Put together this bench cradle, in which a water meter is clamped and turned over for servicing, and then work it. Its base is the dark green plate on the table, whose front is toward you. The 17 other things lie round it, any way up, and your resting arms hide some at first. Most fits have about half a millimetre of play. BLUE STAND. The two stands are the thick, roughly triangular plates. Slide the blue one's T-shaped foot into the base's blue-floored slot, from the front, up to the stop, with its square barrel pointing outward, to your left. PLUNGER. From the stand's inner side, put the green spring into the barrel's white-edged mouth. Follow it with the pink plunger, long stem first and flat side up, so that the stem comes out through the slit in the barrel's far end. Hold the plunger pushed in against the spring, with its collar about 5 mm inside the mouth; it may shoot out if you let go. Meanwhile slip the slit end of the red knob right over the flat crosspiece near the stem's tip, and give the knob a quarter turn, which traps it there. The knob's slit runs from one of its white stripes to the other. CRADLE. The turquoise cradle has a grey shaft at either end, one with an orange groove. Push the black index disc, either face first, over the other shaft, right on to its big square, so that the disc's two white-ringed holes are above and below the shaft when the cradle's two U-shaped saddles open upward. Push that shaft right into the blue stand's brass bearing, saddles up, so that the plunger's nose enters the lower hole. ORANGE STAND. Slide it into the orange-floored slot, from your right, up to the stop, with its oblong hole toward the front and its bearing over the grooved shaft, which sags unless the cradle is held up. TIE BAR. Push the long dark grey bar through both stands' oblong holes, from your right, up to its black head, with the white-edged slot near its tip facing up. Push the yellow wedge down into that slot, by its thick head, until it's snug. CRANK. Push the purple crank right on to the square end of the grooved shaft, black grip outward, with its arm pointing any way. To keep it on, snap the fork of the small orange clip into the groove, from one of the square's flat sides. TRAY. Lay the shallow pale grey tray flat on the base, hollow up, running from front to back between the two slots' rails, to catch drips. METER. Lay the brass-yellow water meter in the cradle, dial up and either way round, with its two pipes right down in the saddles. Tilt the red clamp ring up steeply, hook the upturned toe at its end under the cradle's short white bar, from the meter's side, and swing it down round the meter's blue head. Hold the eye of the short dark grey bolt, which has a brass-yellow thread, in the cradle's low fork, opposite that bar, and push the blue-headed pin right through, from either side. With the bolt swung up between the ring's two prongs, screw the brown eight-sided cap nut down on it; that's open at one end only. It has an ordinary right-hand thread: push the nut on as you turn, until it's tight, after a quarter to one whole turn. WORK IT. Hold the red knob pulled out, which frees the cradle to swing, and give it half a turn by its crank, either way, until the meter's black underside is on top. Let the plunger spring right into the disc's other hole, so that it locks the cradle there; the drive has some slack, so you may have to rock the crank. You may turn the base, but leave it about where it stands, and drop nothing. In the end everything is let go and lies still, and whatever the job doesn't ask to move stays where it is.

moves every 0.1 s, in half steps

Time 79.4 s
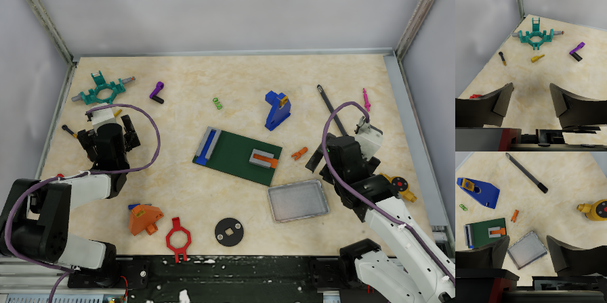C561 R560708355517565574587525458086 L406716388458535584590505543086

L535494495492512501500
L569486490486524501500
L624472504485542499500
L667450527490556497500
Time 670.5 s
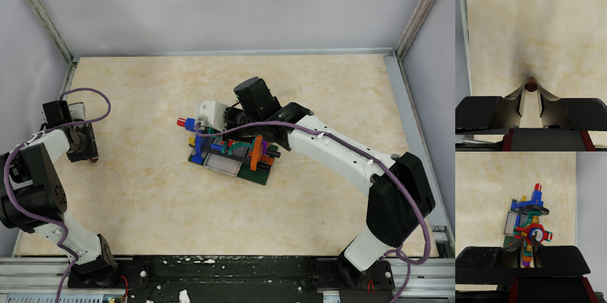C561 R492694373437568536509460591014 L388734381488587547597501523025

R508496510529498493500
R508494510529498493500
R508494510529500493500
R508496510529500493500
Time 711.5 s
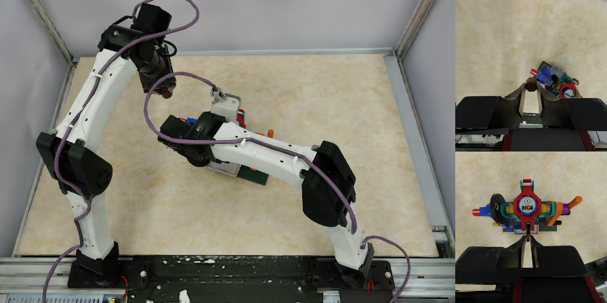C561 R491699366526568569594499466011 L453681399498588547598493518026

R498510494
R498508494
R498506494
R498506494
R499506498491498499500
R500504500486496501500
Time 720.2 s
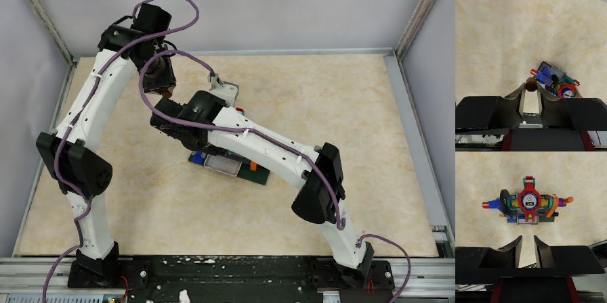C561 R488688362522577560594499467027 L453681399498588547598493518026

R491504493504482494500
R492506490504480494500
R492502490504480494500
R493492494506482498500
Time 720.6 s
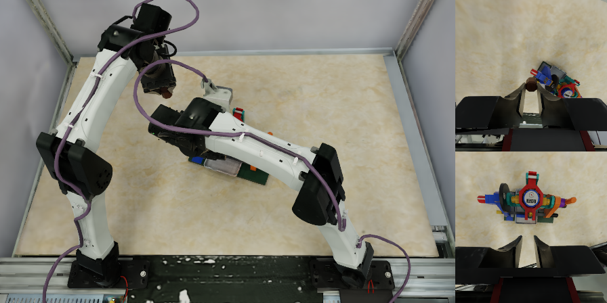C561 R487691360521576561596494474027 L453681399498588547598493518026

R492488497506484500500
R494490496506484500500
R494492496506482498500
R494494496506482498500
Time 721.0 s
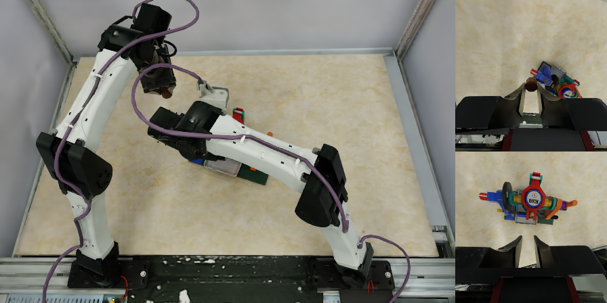C561 R487691360519575564598492480027 L453681399498588547598493518026

R493494498507480497500
R493494498507478497500
R492494497509478496500
R490494497509478496500
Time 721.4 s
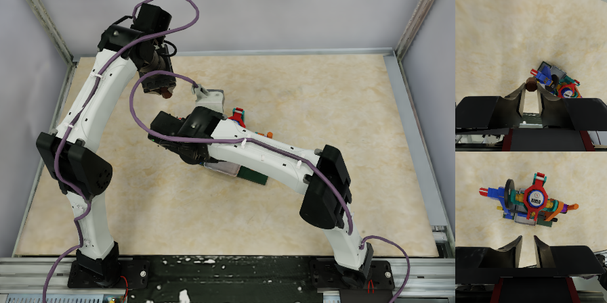C561 R486692360517573566599488488027 L453681399498588547598493518026

R489494498509478496500
R489494498509478496500
R491494499509478495500
R493494498509478495500
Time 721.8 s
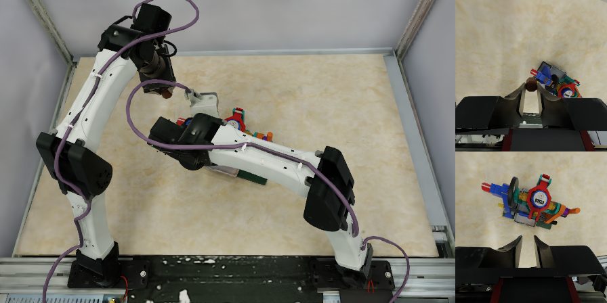C561 R486693359514571569599484496027 L453681399498588547598493518026

R493494498509478495500
R493494498510478494500
R491494499511478496500
R491494499511478496500
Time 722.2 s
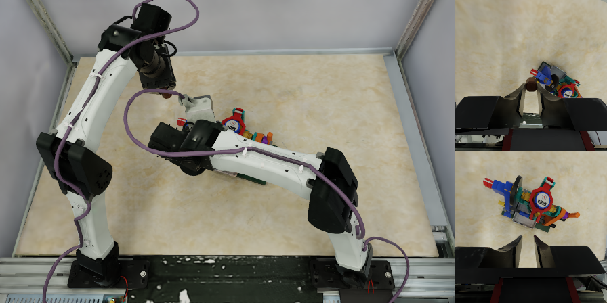C561 R485694359512569572598478505027 L453681399498588547598493518026

R491494499511478496500
R491492499511480496500
R491492499511480496500
R491492499511480496500
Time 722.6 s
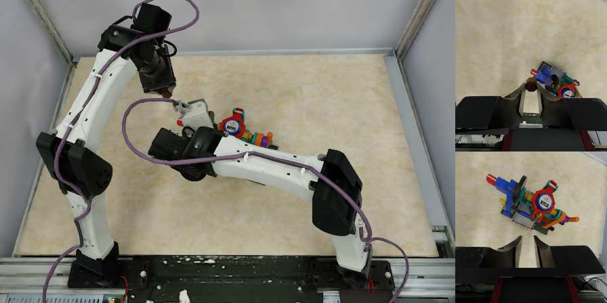C561 R485695359509566574596473512027 L453681399498588547598493518026

R491494499511480496500
R491494499511480496500
R491494499511480496500
R491494499511480496500
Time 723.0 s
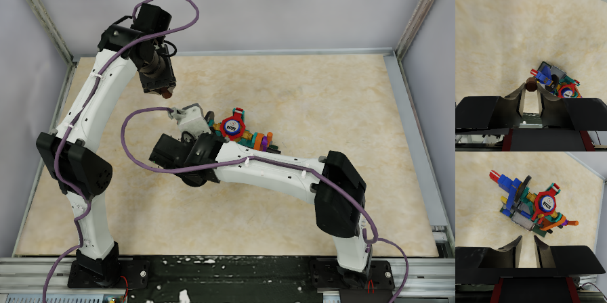C561 R485696358506564577593468519027 L453681399498588547598493518026

R491492499511480496500
R491492499511480496500
R491490499511482496500
R491492499511482496500
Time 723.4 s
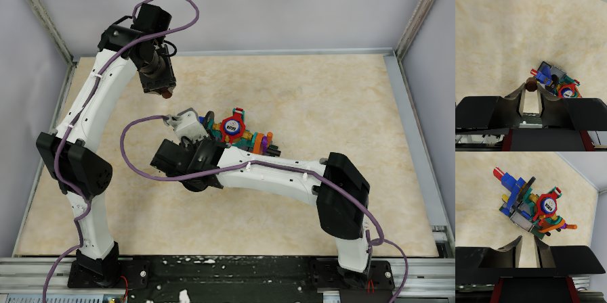C561 R484697358504561579589462526027 L453681399498588547598493518026

R491492499511482496495
R493494498510482494495
R493492498511482496495
R493492498513482495500
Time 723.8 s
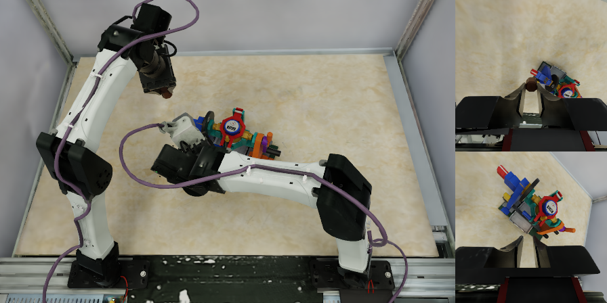C561 R484698358501559581584456531022 L453681399498588547598493518026

R492492497513482495500
R492490497513484495500
R491490499513484495500
R493490498513484495500
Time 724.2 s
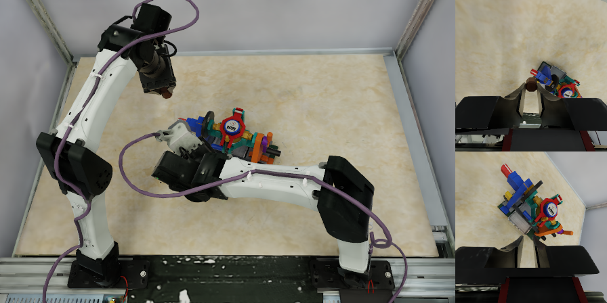C561 R484699357499556583579449535021 L453681399498588547598493518026

R494492500512482493500
R493490498514480492500
R491490499516478492495 L518492476493490505490
R493490498517478489495 L536484450486480508490
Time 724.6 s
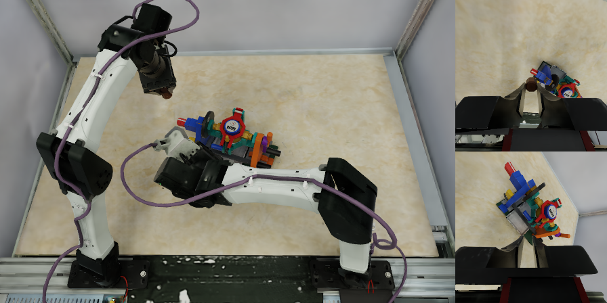C561 R484700357497553585571441539019 L453680398497588547598493520026

R490488497519478488495 L581486432488474509490
R491488499518478486500 L612508424491474510490
R491488499520476486500 L626542417492476512490
R493488498521476483500 L629558422497478514490
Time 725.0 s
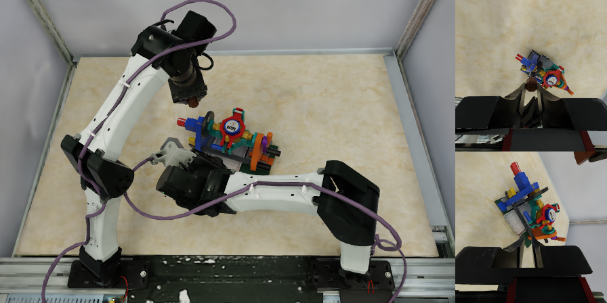C561 R484702357494548588559431542016 L474678386494589546597495524026

R495488498524476480495 L618562433502482512490
R494486496524476480495 L606560442507488512490
R494484496526474477495 L565564458504492511490
R496484495527474477500 L530572471499494515490
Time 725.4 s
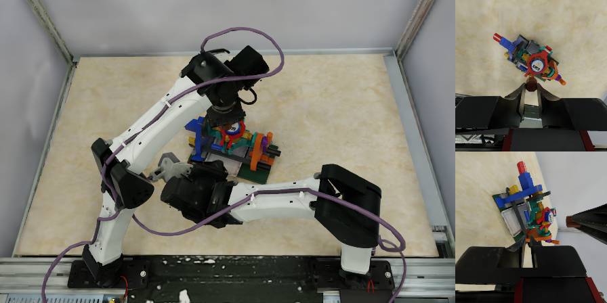C561 R485703356490541591542419541010 L492685373490588546597499523026

R498482494529476474500 L502562493499492513490
R498480494530476473500 L493528509503492507490
R499480492532476471500 L494504517507492502490
R501480491533478468500 L493498516507494502490
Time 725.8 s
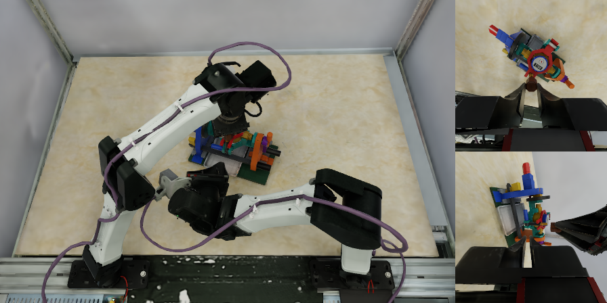C561 R486704354487533594520408535009 L492691372486589544597503524026

R505480492534480465492 L492500514505494502490
R507480491535480463492 L492500512505494502490
R511484489535482458500 L491500510503496501490
R513490489534484455500 L494500507
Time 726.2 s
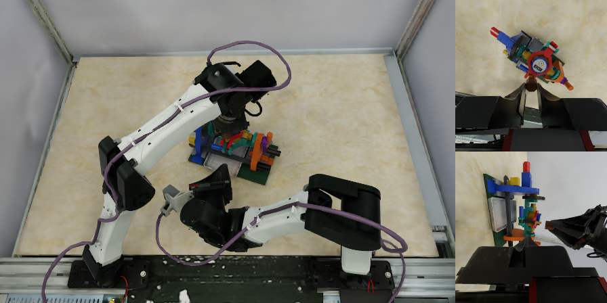C561 R488703353484522596496402522000 L492691373485588546597503525026

R515500488533484453500 L497502503
R517504489531486452500 L496502501
R514512503522486463500
R505514519515488477500
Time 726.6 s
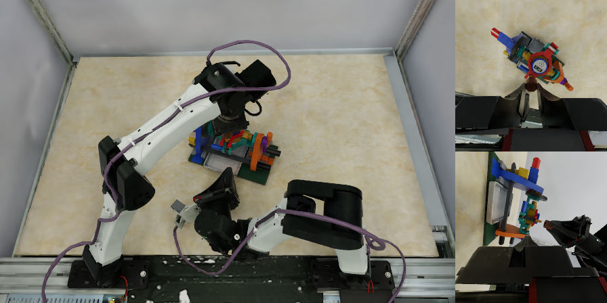C561 R491707352484515598469405509000 L491691373485588546597503526026

R497508536508490493500
R490508547504490500500
R490508553502492506500
R484506553501492508500
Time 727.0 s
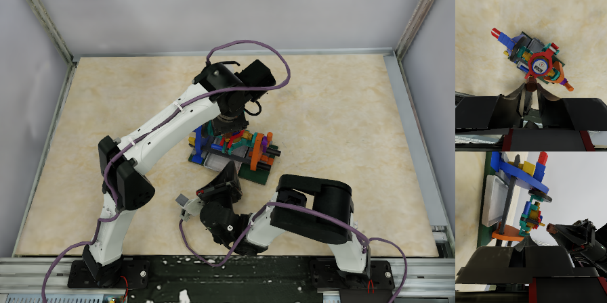C561 R493709359487514598464407508000 L491691374485588546597503526026

R480500536502490510500
R476492520502488512500
R477490507502488512500
R477492502502488512500
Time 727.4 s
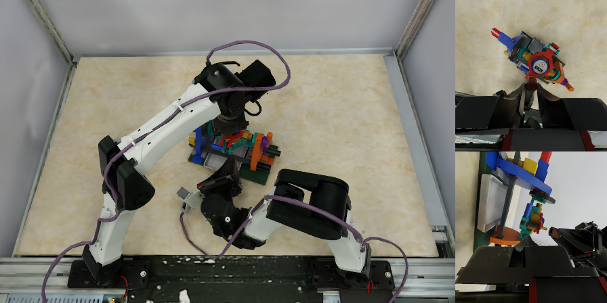C561 R493710362488514598464407509000 L491691373485588546597503526026

R477492502502488512500
R477492502502488512500
R482492503502490510500
R487494501503492507500
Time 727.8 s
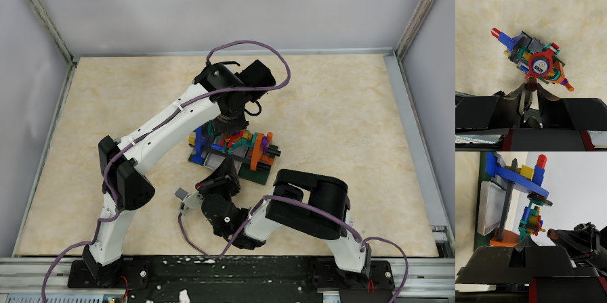C561 R491709362484513598467406507000 L491691373485588546597503526026

R492494501502496506500
hold
hold
hold
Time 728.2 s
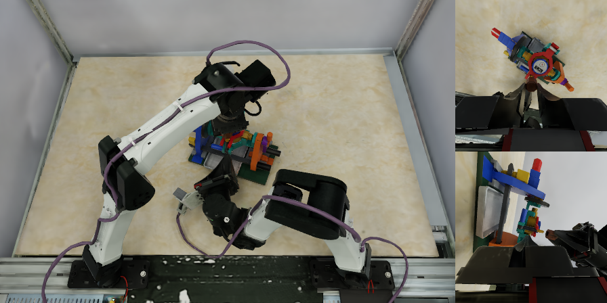C561 R490708362482512598469405506000 L491691373485588546597503526026

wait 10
R501504508 L497504499502490499490
R498504518499500496500 L497508497502480499490
R496504523 L495512498502474499490
R495504526 L493514498503472501490
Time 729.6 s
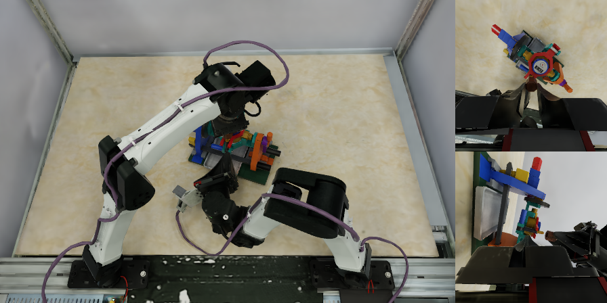C561 R490708364483511598469405506000 L491692373484588545595501532026

R494506524 L489516500501472504490
R494510517499496496500 L490520502500472506490
R494510511 L493522503500472506490
R493506505 L497524503500472506490
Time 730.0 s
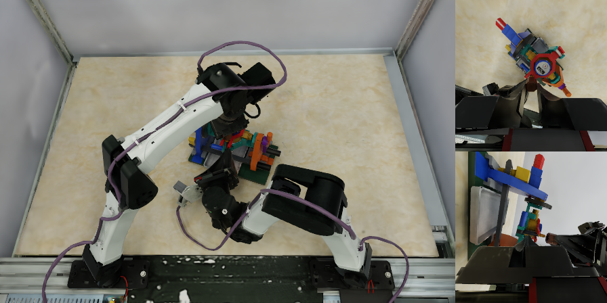C561 R490709367484512598468405506000 L490693373480588542590500543026

R493502503 L497524503501478508490
R493500503 L496522501501484508490
R494500502 L499522503501490508490
R494502502 L501522502502494506490
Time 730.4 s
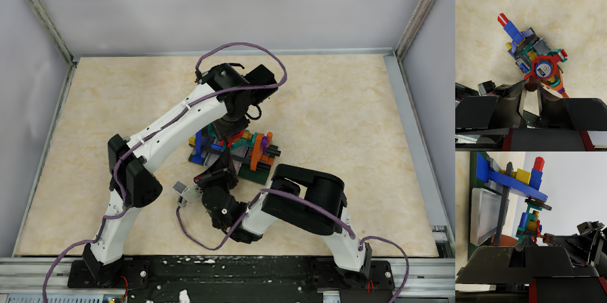C561 R490709367482512598468405506000 L491695373477588541587500550026

L497526499501498508490
L495530498499498509490
L496522500501498508490
L499508503
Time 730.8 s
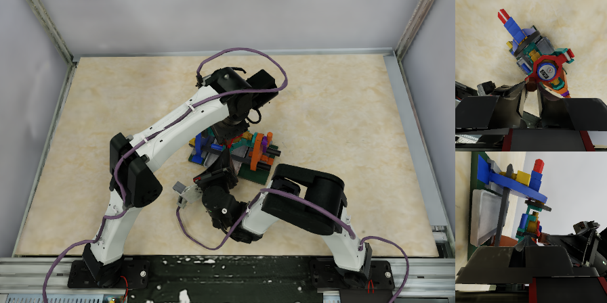C561 R489709367481512597468405506000 L490698372474588539586503550026

hold
hold
hold
hold
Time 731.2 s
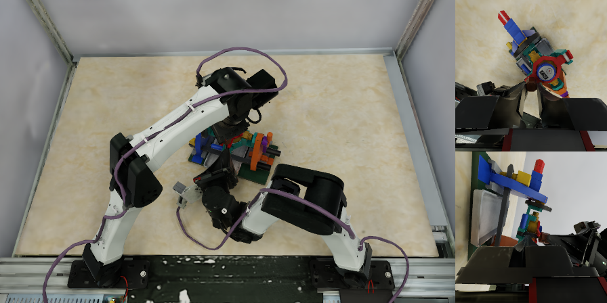C561 R489709367481512597468406506000 L490698373474588540586502551026

hold
L501504497
L500504496
L500506496
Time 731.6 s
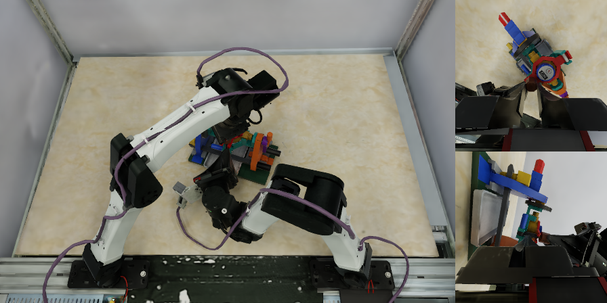C561 R489709367481512597468406506000 L490698373473587541586502551026

L499506498
L499506498
L497504499
L499504498
L499504498
L499504498
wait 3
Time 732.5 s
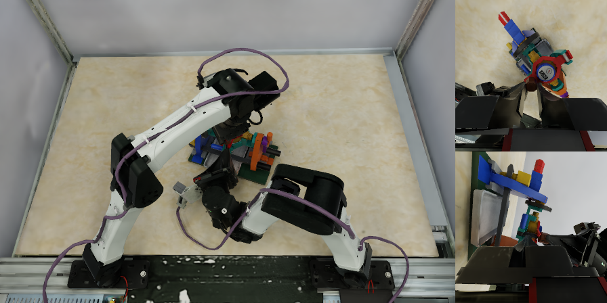C561 R489709367481512597468406506000 L490698373473587541586503551026

hold
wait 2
L515500511503534497490
L530500523509568495490
L528498517509588496490
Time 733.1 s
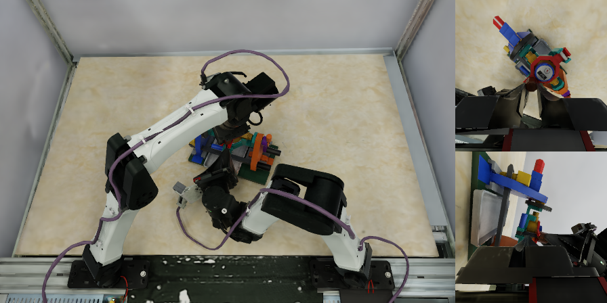C561 R489709367481512597468406506000 L490699374478586546592503539026

L525496510509594496490
L524498506506594498490
L520498503506594498490
L522498500504594499490
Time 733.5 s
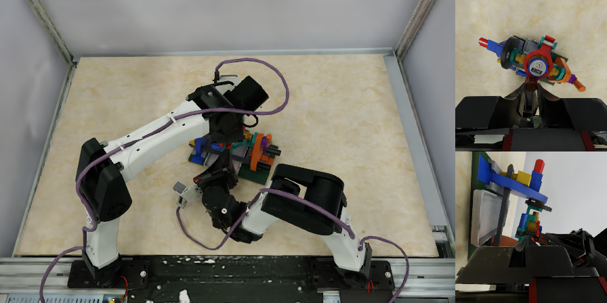C561 R489709367481512597468406506000 L492699373498585553600503499026

L518500497502594499490
L518500495500594500490
L515502494500594500490
L512502491498594501490
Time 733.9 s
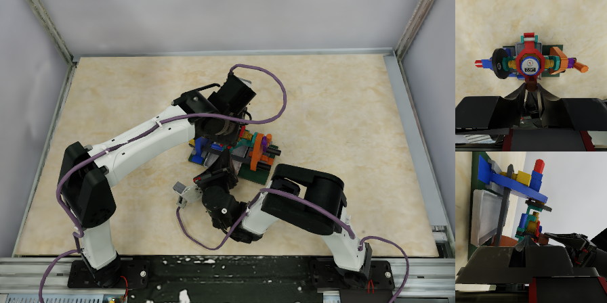C561 R489709367481512597468406506000 L493699373517584551592505461026

L509504486498594501490
L507506484499594503490
L506506483499596503490
L504506481496596501490
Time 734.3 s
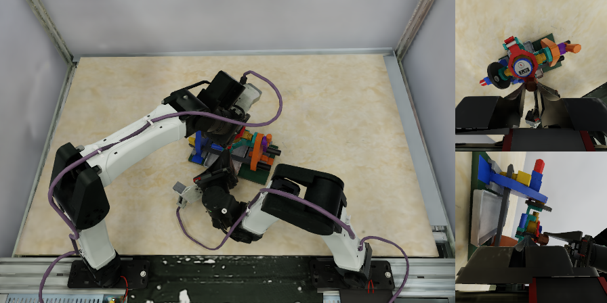C561 R489709367481512597468406506000 L494699372533585540570507429026

L503508480496596501490
L500508478496596501490
L499508475496594501490
L496510474494594502490
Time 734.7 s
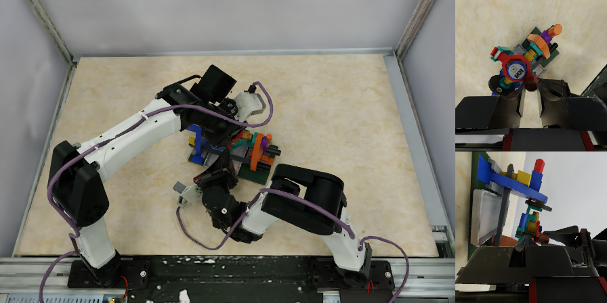C561 R489709367482512598468406506000 L494700371545586525536508407026

L500508477494594502490
L497508475493594503490
L494508472493594503490
L491508471490592502490
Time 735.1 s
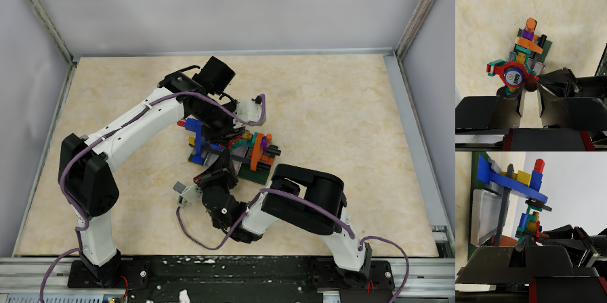C561 R489709367482512598468406506000 L494700371548587506497509400026

L490508469489590500490
L497506480489574500490
L500506489490558497490
L500506489490538497490
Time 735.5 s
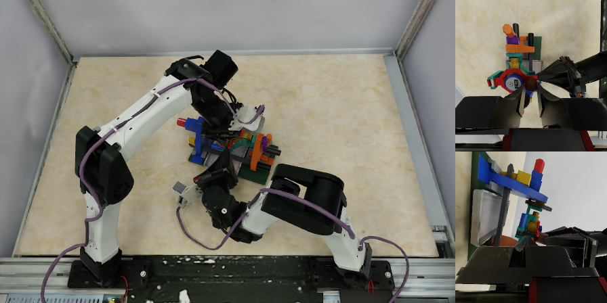C561 R489709367482512598468406506000 L494700370546588490466507406026

L499506492492524495490
L499506492492514495490
L500504494492510495490
L502504495492506495490
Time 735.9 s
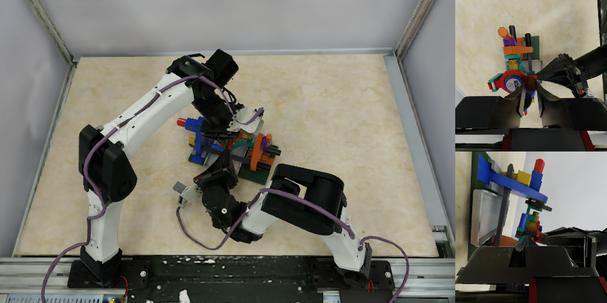C561 R489709367482512598468406506000 L494700370545588487460507409026

L502504495492506495490
L502504495493504494490
L502504495494502496490
L502504495
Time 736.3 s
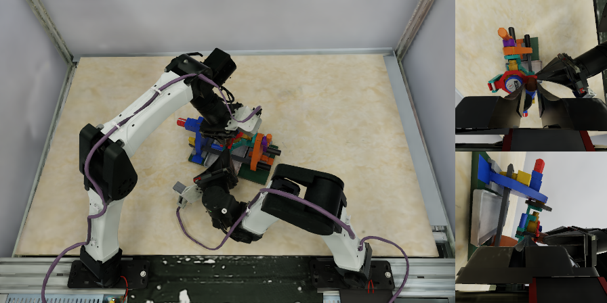C561 R489709367482512598468406506000 L494700370547587485458506409026

L502504495
L502504495
L502506495
L501500497
L498496501501500502490
L496496501501500502524
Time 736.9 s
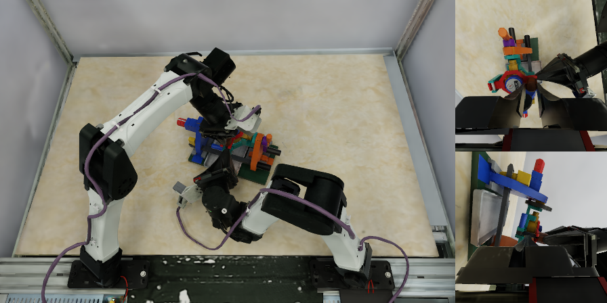C561 R489709367482512598468406506000 L494700370547587484458506409026

L496496501501500502524
L497496503501500502523
L500486506506500498500
L504480511509500496500
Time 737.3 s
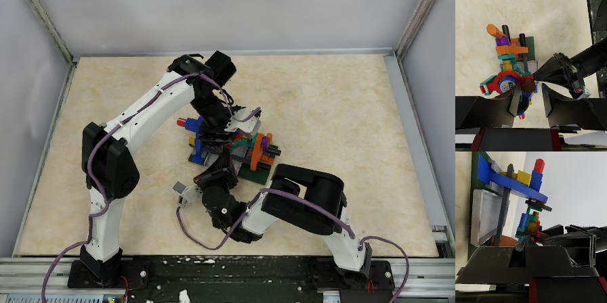C561 R489709367482512598468406506000 L493702368544587480458501409048

L504480511509500496500
L504480511509500496500
L502482512509500496500
L502482512509500496500
L517476521512462487500
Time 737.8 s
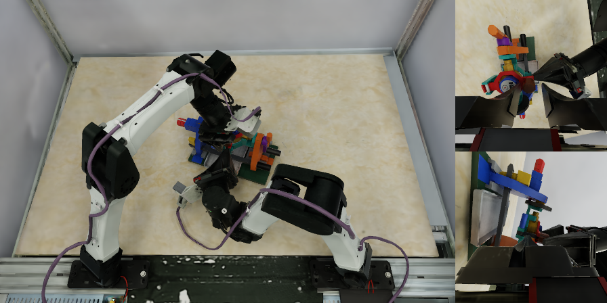C561 R489709367482512598468406506000 L493701368545587481459502409048

L530470533517426478500
L523472532514400475500
L518472530510390477500
L517474528506390476500
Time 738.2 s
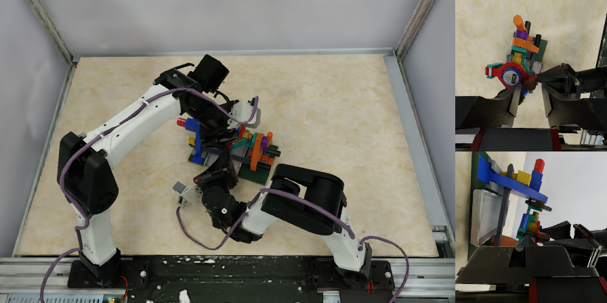C561 R489709367482512598468406506000 L493700370553585505497507400048

L514482525501390476500
L511488522500390477500
L505488519502390478500
L501484519504388477500
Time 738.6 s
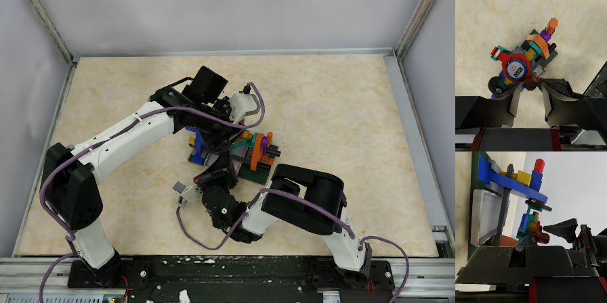C561 R489709367482512598468406506000 L493700371549583529543506410048

L496484519507388478500
L492484518507390478500
L489486517509392479500
L496490512509412484500
